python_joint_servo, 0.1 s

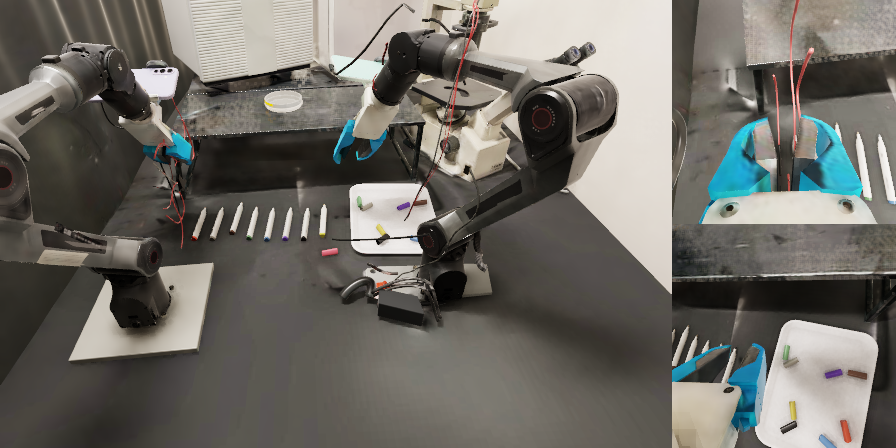R joints 30 57 -49 1 52 159, 259 -133 146, 48 25 -84, 4 -96 -27, 28. L joints -11 51 -45 4 52 125, 280 235 153, 62 -7 -78, -11 -99 0, 29. Camera -499 -22 569, 78 -8 -62, -11 -99 -1
right.servo_j([0.522, 0.996, -0.855, 0.012, 0.911, 2.783])
right.gripper.move(0.028)
left.servo_j([-0.197, 0.882, -0.793, 0.073, 0.905, 2.183])
left.gripper.move(0.029)

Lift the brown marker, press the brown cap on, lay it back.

right.servo_j([0.637, 1.118, -0.850, 0.007, 0.955, 2.872])
right.gripper.move(0.027)
left.servo_j([-0.237, 1.006, -0.740, 0.086, 0.925, 2.103])
left.gripper.move(0.028)
